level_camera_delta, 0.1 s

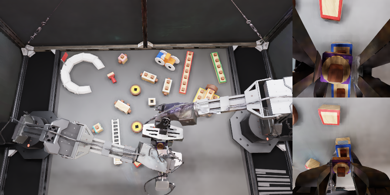R 50 858 76, -4 94 -34, 99 1 -11, 30. L 55 910 52, -1 99 17, 100 1 1, 31. Camera 925, -1 95 31, 100 1 0

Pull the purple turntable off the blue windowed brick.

R490483490499500507470 L487517490497500505469
